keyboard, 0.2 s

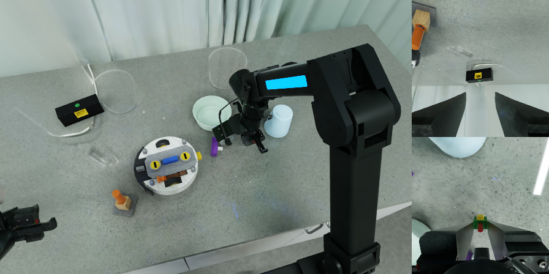R 124 669 398, 0 100 0, 35 0 -94, 19. L -335 500 138, -12 71 70, -98 0 -17, 36. Camera 713, 1 85 52, 100 -1 0

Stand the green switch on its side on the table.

R> f1 s21 q12 x19
